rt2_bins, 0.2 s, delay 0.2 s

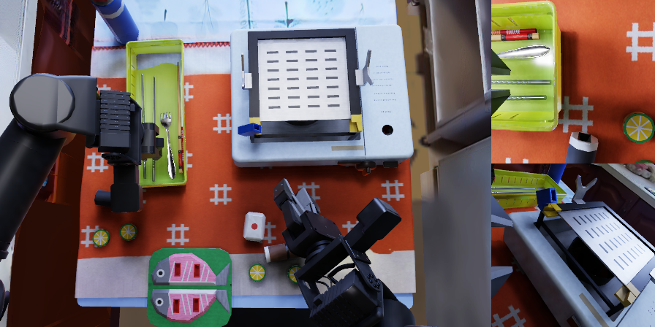R 313 -53 126, 77 29 -57, -22 -72 -66, 41. L 402 221 43, 1 0 -100, -5 100 0, 15. Camera 230 11 843, 19 2 -98, 1 -100 -2

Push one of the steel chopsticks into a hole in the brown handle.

0 121 130 126 109 136 151 152 128 128 128 128 128 128 219
